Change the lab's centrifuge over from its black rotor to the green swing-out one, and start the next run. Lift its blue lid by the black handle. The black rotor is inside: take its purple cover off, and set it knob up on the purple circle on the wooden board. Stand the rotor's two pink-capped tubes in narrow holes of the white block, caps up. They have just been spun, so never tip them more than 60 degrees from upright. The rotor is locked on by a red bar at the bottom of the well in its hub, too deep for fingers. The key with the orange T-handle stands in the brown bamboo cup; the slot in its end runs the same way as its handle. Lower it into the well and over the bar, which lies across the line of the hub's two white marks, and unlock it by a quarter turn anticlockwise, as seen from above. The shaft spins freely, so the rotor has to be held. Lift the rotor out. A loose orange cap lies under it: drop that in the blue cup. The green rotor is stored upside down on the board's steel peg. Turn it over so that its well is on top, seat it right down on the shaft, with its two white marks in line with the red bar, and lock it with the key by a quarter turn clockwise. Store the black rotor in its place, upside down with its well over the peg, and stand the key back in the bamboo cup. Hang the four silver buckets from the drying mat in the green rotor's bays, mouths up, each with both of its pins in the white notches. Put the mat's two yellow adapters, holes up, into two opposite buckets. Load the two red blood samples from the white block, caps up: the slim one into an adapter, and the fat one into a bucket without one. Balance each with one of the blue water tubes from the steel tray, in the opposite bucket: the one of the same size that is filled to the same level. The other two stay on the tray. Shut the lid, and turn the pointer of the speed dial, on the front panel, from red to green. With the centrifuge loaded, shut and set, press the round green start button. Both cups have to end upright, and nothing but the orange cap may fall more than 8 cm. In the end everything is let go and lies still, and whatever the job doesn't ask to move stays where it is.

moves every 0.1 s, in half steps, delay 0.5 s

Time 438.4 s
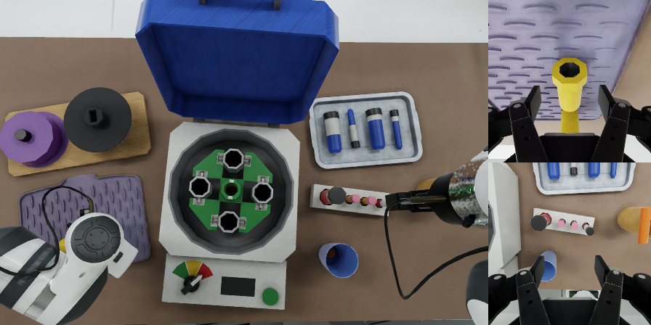C580 R578645254501600498600499506066e620576144 L406699230456589491519500402066e405576138

R508512484506492502500
R508512484506494502500
R508512484506494502500
R505510483503494503500
R501506482503496503500
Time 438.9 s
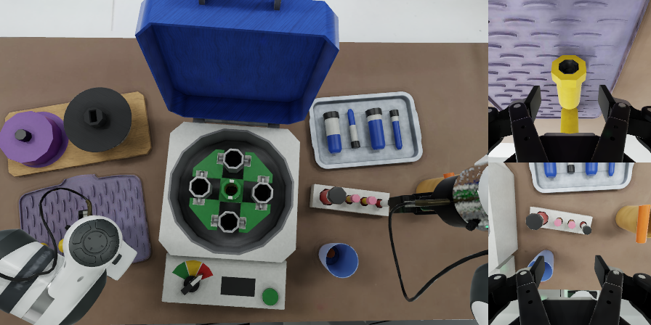C580 R579646253501600498600499506066e622576143 L406698229455589492519500402066e405576137

R497502487
R496500493
R494498498
R495498503
R497500505
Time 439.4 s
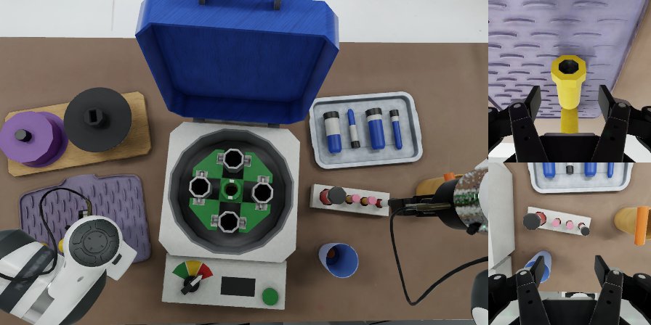C580 R581648252501600500600499508066e624577141 L406698229455589492519500402066e405576137

R498500506
R500500506
R500500506
R500500506
R500500506
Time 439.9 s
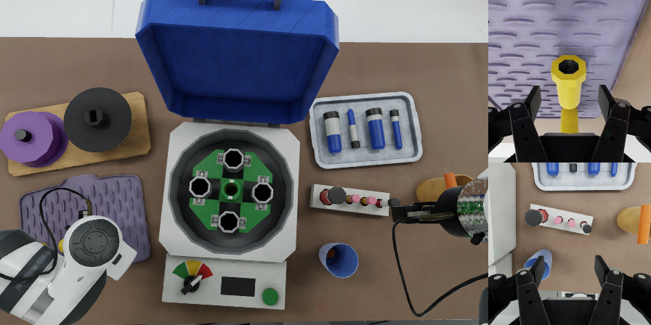C580 R580648250499600501600501510066e627577140 L406698229455589492519500402066e405576137

R500500506
R500500506
R500500506
R500500506
R501500504
R501498504
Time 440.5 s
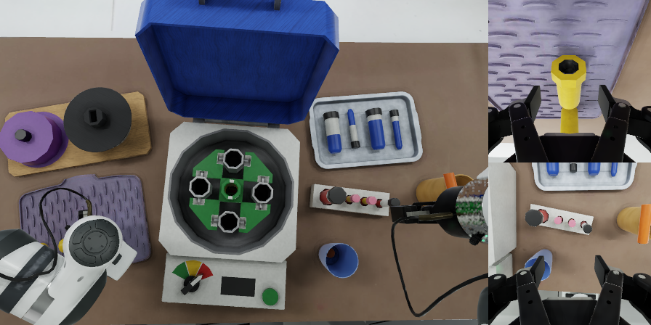C580 R580648250499600501600501509066e627577140 L406698229455589492519500402066e405576137

hold
hold
hold
R501500496
R501500496
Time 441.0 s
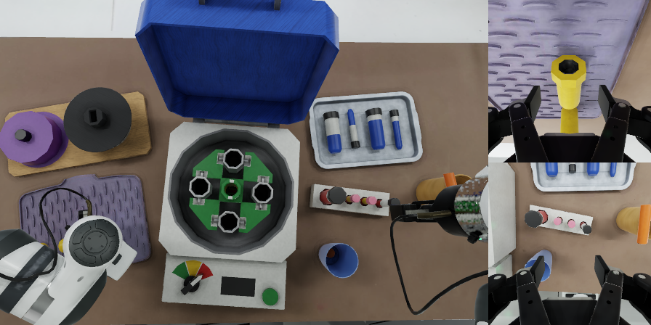C580 R580648251500600501600500508066e626577140 L406698229455589492519500402066e405576137

R501500496
R501500496 L501514502
R501500496 L501526502
R501500496 L501526502
L500532500
L496532499
L494530500
L492526500
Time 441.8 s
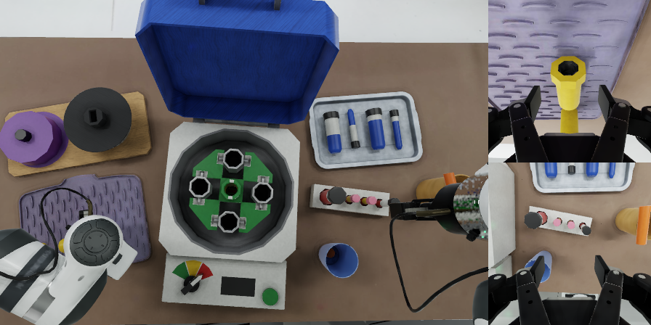C580 R580648251501600501600499508066e625577141 L406700229456589491519499402066e405576139

L490524499
L490522499503496503500
L487522501505498503500
L487520501505498503500
L487514501505496503500
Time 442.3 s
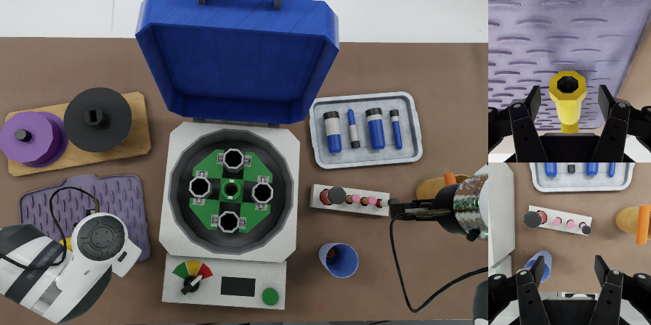C580 R580648251501600500600499508066e625577141 L407705229457590490518498402066e405576142

L488508499505496503500
L487504501505496503500
L487502501505498503500
L487500501505498505500
L487500501505498505500
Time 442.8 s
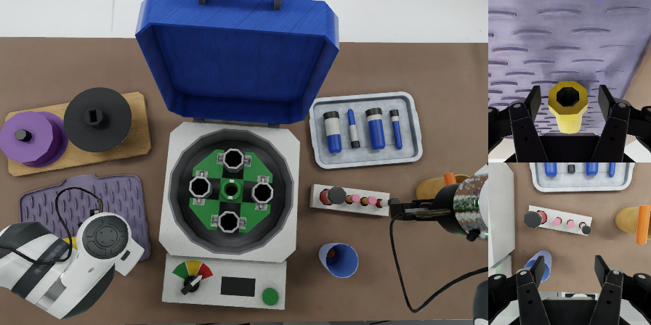C580 R580648251501600500600499508066e625577141 L408708229457590490518497402066e406576145

L490500499
L494500498
L496500499502498501460
L498498499500500500460
L500498500500500500460
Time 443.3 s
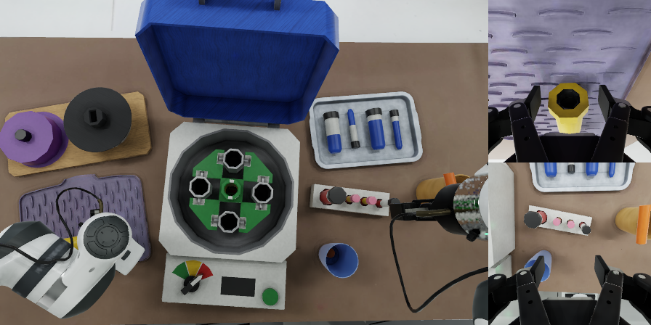C580 R580648251501600500600499508066e625577141 L407709230456589491518499402066e406576146

L501498498500500500460
L501498498500500500460
L501498498500500500460
L501498498500500500460
hold
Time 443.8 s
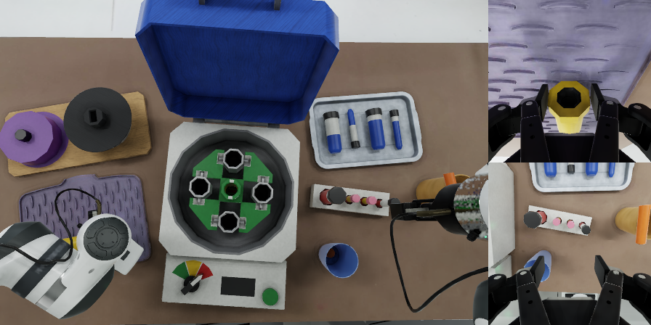C580 R580648251501600500600499508066e626577141 L406709229456589491519500402043e406576146

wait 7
L501492498
L501486498
L502464499501500498490
L502444499499500496490
L512416501498502485490
L521396499496504476490
L536384503495504464490
L548382506495506455490
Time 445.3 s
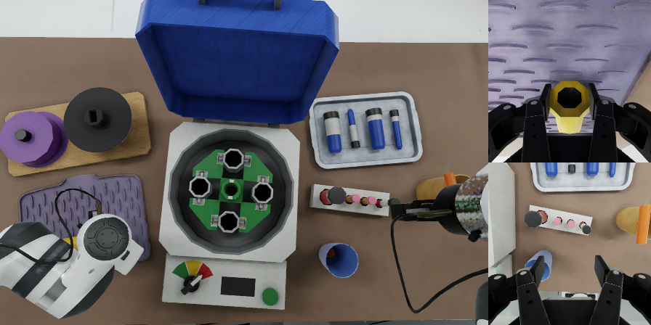C580 R580647251500600500600500508066e626577141 L406709230456589491519500402043e405576144

L564390509495508447490
L578398510494510445490
L590408513494510443490
L595412515494510443490
L600418520495510441490
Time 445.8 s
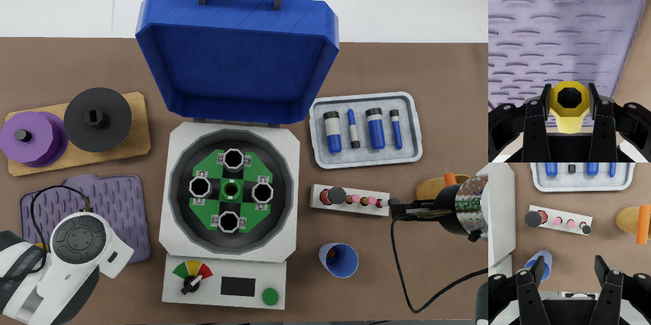C580 R580647251500600500600500508066e626577141 L409694231468594492519498402043e404576135

L602418521495512441490
L602422523497512441490
L601424525498512444490
L599430526500512446490
L598436528500512446490
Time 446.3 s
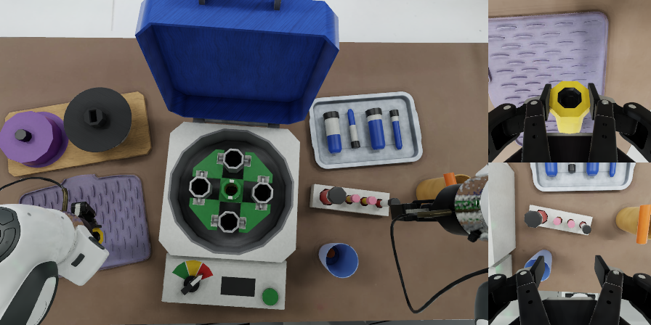C580 R580647251500600500600500508066e626577141 L425677235503600492513492401043e400576127

L597442532499510448490
L596446536499510448490
L597452542499510448490
L597458548499512448490
L595464554501510451490
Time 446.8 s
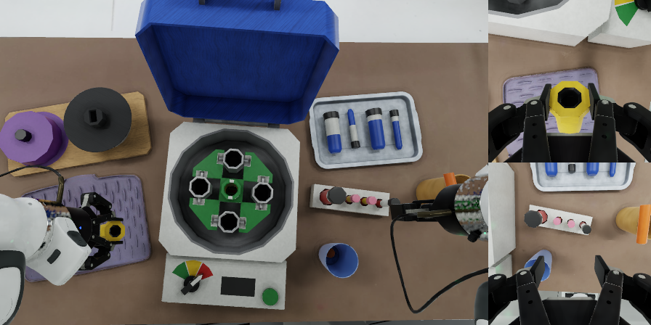C580 R580648251500600500600500508066e626577141 L441665239534594494506491401043e398576128

L596468560503510451490
L596476567504510452490
L595480572505508450490
L591492580506506452490
L582502580507506456490
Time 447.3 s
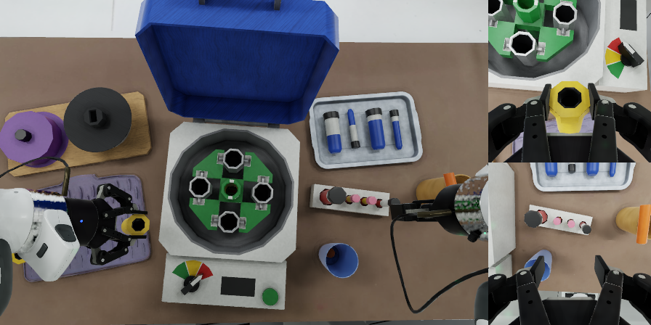C580 R580648251500600500600500508066e626577141 L455657243557582495501492400043e397576132

L563506568507504467490
L552512563505504472490
L544510559506502477490
L542508554506502477490
L534506544505502483490
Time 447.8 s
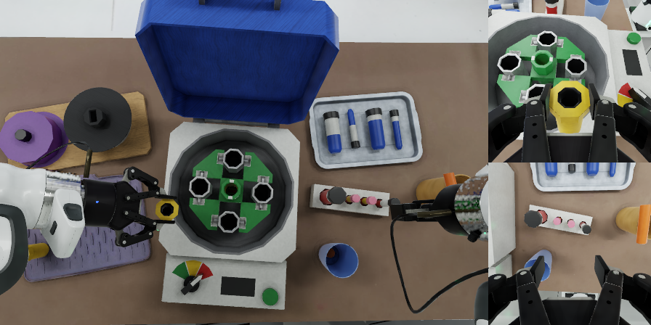C580 R580648251500600500600500508066e626577141 L469654251577563494497495400043e399576141

L529508539504504485490
L524508533504504486490
L525508531504504486490
L521508528503504488490
L521508524503504490490
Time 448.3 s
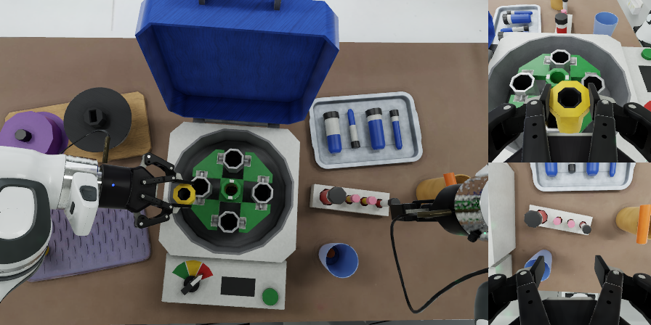C580 R580648251500600500600500508066e626577140 L475658258584554496496498400043e402577151

L519510522503502490490
L519510522503502490490
L519506522503502490490
L518504519503502490490
L518500519502502492490
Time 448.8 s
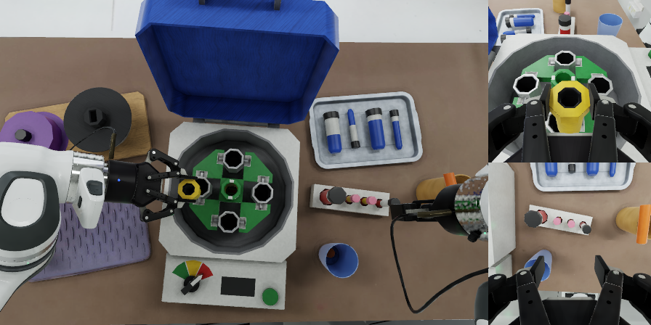C580 R580647251500600500600500508066e626577140 L476660260585552496496499400043e403578154

L516498519502502492490
L516498519502502492490
L516498519502502492490
L514498516502502492490
L511500513502502494490
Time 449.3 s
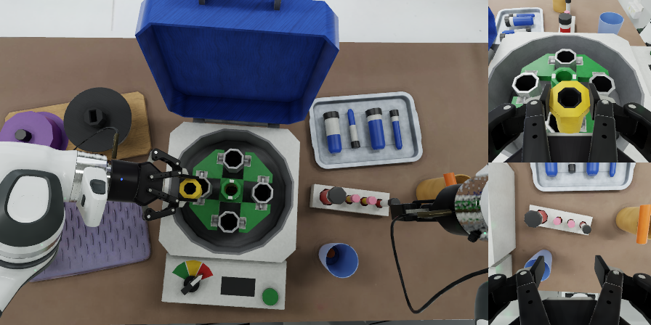C580 R580647251500600500600500508066e626577140 L477662260586552495496498400043e403578156

L506500508
hold
hold
L499496496
L499496496
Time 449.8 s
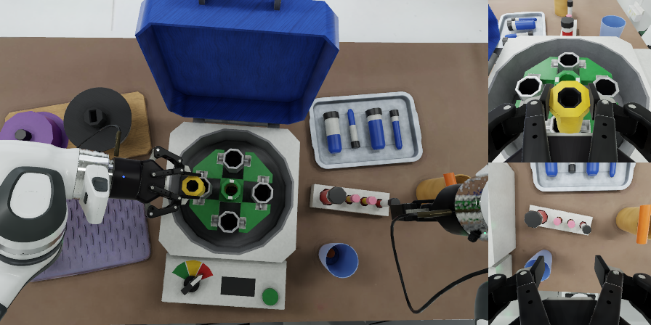C580 R580647251500600500600500508066e626577140 L478662262587549496495500400043e404579157

L497496495
L497496495
L499502496
L499508498
L499512498
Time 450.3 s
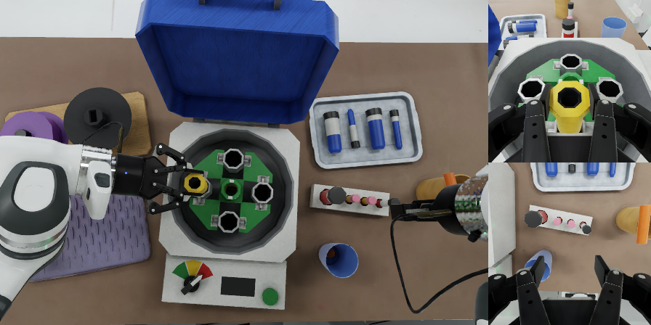C580 R580647251500600500600500508066e626577140 L479662263588548495495500400043e405579159

L499518498
L499526498
L499528498
L499530498
L498532499
L498530499
L496532499
L496532501
L496532501
L498532501
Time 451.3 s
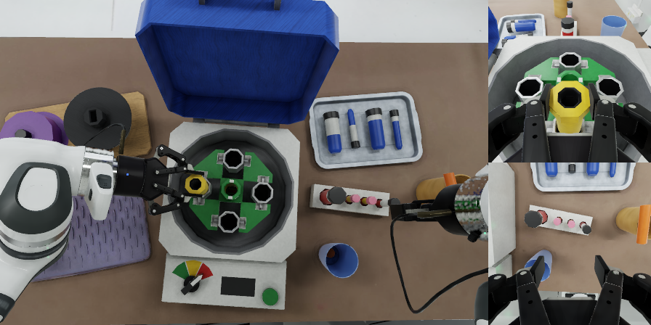C580 R580647251500600500600500508066e626577140 L479664263588548495494500400043e405579160

L498532501
L498534499
L498540499
L498546499
L498550499
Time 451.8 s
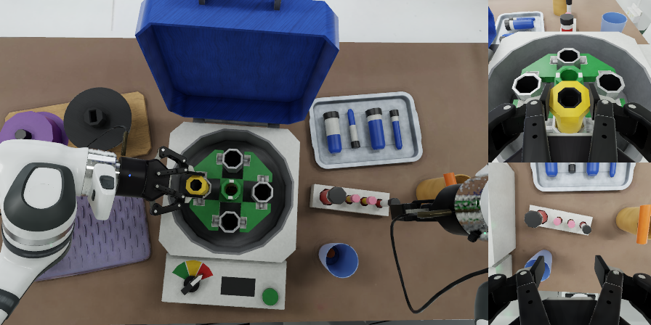C580 R580647251500600500600500508066e626577140 L479667263588547495494500400043e405580161

L501554498
L501558498
L500552500
L501542502
L501536502
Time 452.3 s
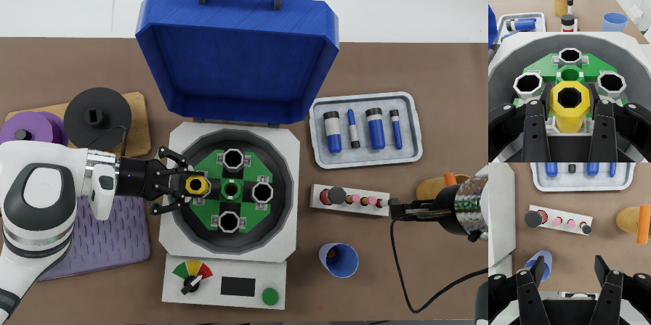C580 R580647251500600500600500508066e626577140 L479668263588546495495501400043e405580162

L501530502
L501532502
L499532502
L499532502
L499528502
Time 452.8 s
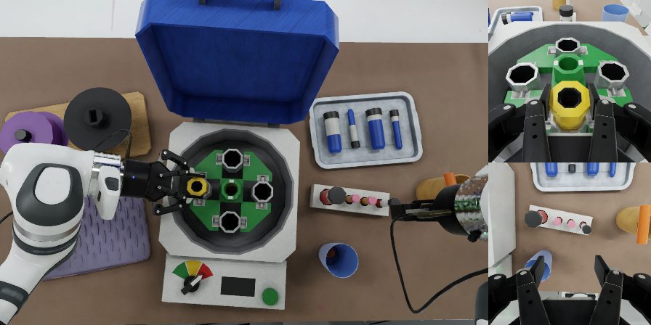C580 R580647251500600500600500508066e626577140 L479675262588547494494499400043e407581164

L499522502
L499518502
L499516502
L502514501
L500510500
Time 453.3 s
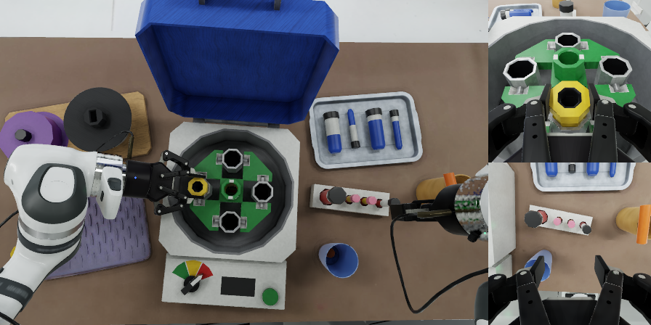C580 R580647251500600500600500508066e626577140 L479677262588547494494499400043e407581166

L500506500
hold
hold
hold
hold
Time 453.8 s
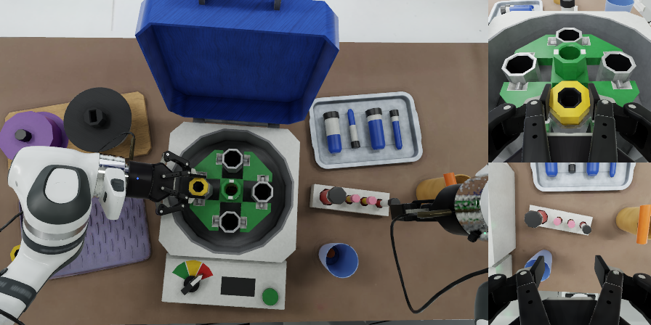C580 R580647251500600500600500508066e626577140 L479679262587548495495500400043e407582166

hold
hold
L500498500500500500522
L500498500500500500522
L500498500500500500522
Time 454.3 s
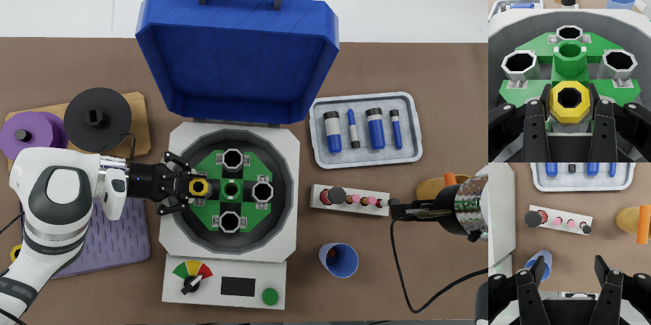C580 R580647251500600500600500508066e626577140 L479680263587548496495500400043e407582166

L500498500500500500516
hold
hold
hold
hold
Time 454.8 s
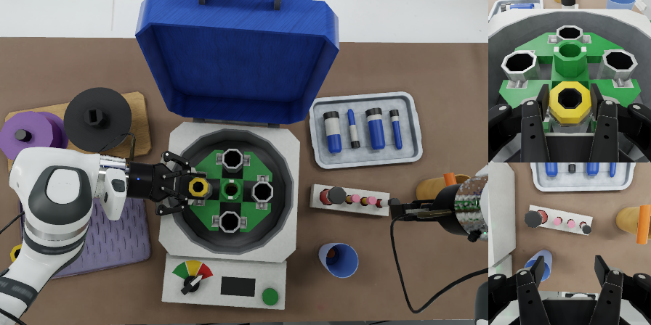C580 R580647251500600500600500508066e626577140 L479680263587548496495500400062e407582166

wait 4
L494490498
L490482499
L472462497501502502500
L454444494500504506500
L430434482501506511500
L410432472500506516500
L400444463499506518500
L398456455499506520500
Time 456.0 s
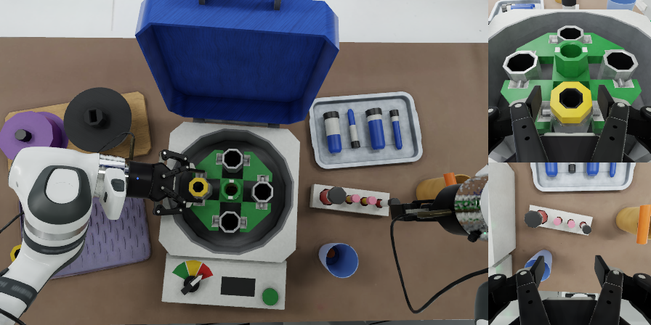C580 R580647251500600500600500508066e626577140 L478679264588548497496501400064e407581165

L400474449499508520500
L401486443499508520500
L402492441499508520500
L402496441497506520500
L402496441499506520500
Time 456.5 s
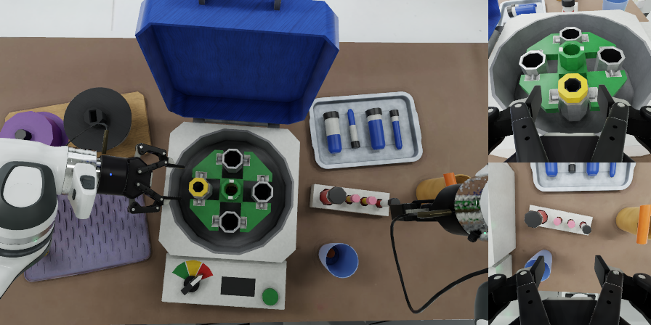C580 R580647251500600500600500508066e626577140 L465668264584554496493505400064e403579159

L402498441499506520500
L402500439499506520500
L402500439499508520500
L400502439499508520500
L400504439501508521500
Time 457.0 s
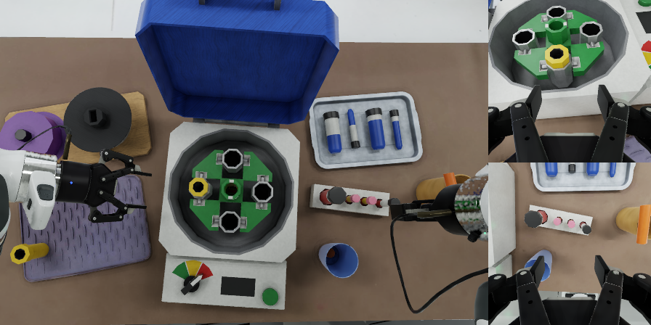C580 R580647251500600500600500508066e626577140 L448667258577563494487506401064e398577151

L402506439501508519500
L402508439501510519500
L402510439501510519500
L402510439501510519500
L402512439501510519500
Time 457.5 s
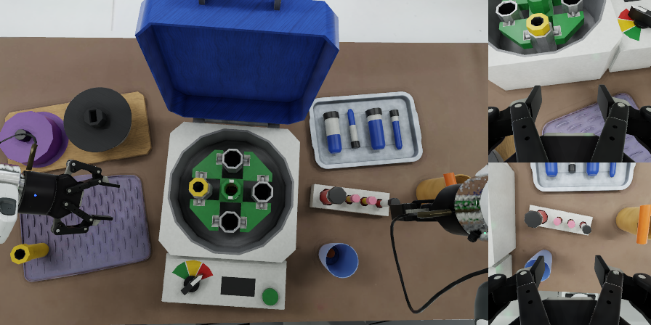C580 R580647251500600500600500508066e626577140 L429667251568573492483506402064e396576144

L405512438501510519500
L405514438501510519500
L405514438501510519500
L407516438501510519500
L407516438501510519500
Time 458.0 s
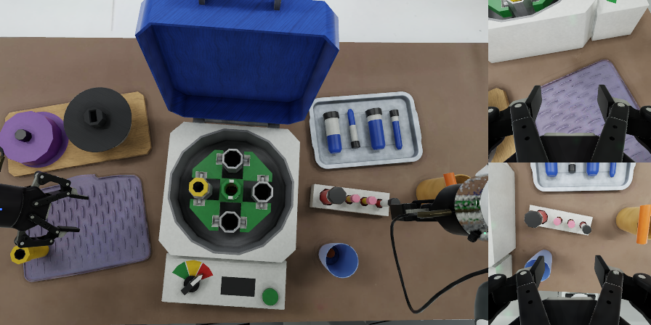C580 R580647251500600500600500508066e626577140 L412669245560580491478506403064e394576140

L407520438501510519500
L407522438501510519500
L409526437501510519500
L412528440501510519500
L436522452502506515500
